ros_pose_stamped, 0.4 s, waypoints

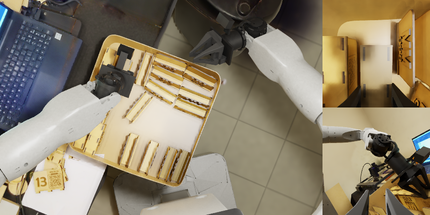R 494 -133 230, -21 91 35, 79 37 -50, 19. L 508 82 106, 31 -17 -93, -55 -83 -3, 34. Camera 298 9 1466, 6 -2 -100, -22 -98 0
right_pose: {position: {x: 0.4938, y: -0.1328, z: 0.2297}, orientation: {x: -0.466, y: -0.332, z: -0.316, w: 0.757}}
right_gripper: {position: 0.0191}
left_pose: {position: {x: 0.5078, y: 0.0817, z: 0.1057}, orientation: {x: 0.941, y: -0.285, z: 0.178, w: 0.037}}
left_gripper: {position: 0.0339}

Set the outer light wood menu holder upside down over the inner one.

right_pose: {position: {x: 0.4936, y: -0.1328, z: 0.2294}, orientation: {x: -0.466, y: -0.332, z: -0.316, w: 0.757}}
right_gripper: {position: 0.0197}
left_pose: {position: {x: 0.5076, y: 0.0802, z: 0.1059}, orientation: {x: 0.940, y: -0.290, z: 0.176, w: 0.038}}
left_gripper: {position: 0.0462}
